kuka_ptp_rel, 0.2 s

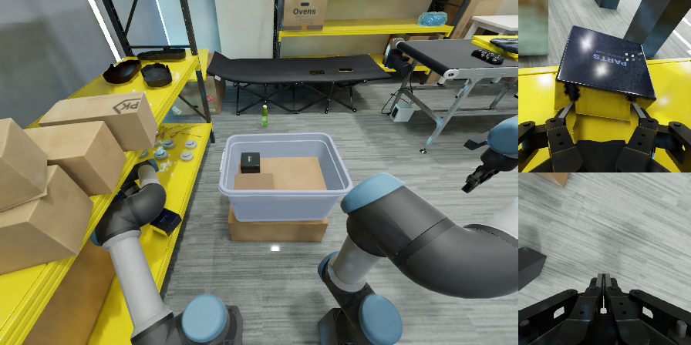R joints -242 -94 87 -82 -90 -87, 334 -589 703, 0 0 -100, 43 -90 0, 1. L joints -146 -19 38 -56 -105 -213, 492 667 264, -49 -65 -58, -87 38 31, 60. Camera -120 77 1240, 69 3 -72, 2 -100 -2

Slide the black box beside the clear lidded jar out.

R: GRIP(0.0)
L: PTP_REL {A1 -0.11, A2 -0.14, A3 1.08, A4 0.89, A5 -1.04, A6 0.11}
